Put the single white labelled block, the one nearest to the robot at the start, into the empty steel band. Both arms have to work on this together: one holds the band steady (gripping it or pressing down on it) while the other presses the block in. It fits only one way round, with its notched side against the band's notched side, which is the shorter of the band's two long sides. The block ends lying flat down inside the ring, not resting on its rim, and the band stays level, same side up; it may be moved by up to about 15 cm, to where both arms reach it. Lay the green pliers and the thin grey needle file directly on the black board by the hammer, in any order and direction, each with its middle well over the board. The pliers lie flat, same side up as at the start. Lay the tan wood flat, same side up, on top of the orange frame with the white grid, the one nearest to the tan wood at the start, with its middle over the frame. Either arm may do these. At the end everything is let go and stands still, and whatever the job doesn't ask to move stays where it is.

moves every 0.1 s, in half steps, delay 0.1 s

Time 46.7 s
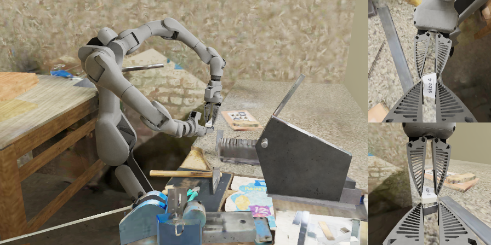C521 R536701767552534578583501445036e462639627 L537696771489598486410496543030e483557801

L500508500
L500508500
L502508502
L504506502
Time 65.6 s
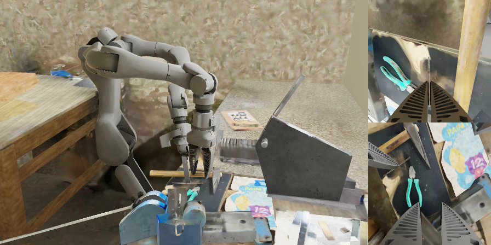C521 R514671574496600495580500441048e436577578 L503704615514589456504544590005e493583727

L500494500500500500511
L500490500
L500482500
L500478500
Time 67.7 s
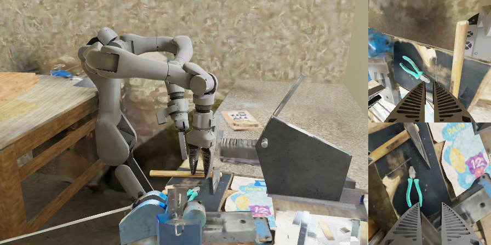C521 R514671574495600495580501441048e436577578 L500679620514589456504544590018e497570737

hold
hold
hold
hold
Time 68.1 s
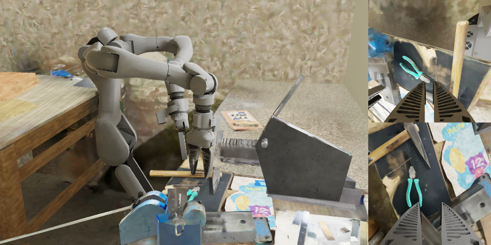C521 R514671574495600495580501441048e436577578 L500679620514589456504544590018e497570737

hold
hold
hold
hold
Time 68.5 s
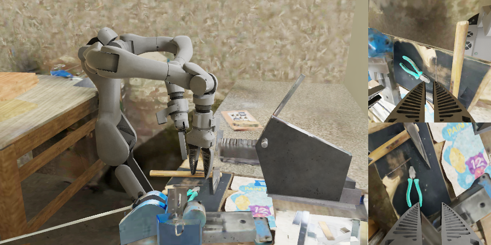C521 R514671574495600495580501441048e436577578 L500679620514589456504544590018e497570737

done
